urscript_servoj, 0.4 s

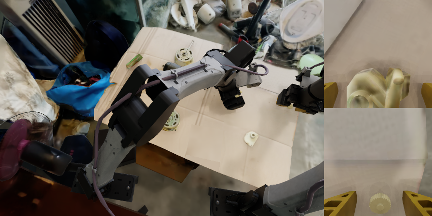R joints -25 116 78 -48 0 -10, 351 -392 14, 9 -3 -100, -26 -97 0, 48. L joints -44 137 109 -37 15 25, 378 -186 23, 14 -47 -87, -95 -31 1, 85. Camera 61 0 601, 36 11 -93, 14 -99 -6
servoj([-0.4400, 2.0165, 1.3673, -0.8366, -0.0051, -0.1749]) # right
rq_move(124) # right
servoj([-0.7648, 2.3871, 1.9049, -0.6393, 0.2532, 0.4357]) # left
rq_move(23) # left

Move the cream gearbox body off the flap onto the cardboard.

rq_move(197) # right
servoj([-0.7648, 2.3872, 1.9049, -0.6393, 0.2505, 0.4357]) # left
rq_move(98) # left
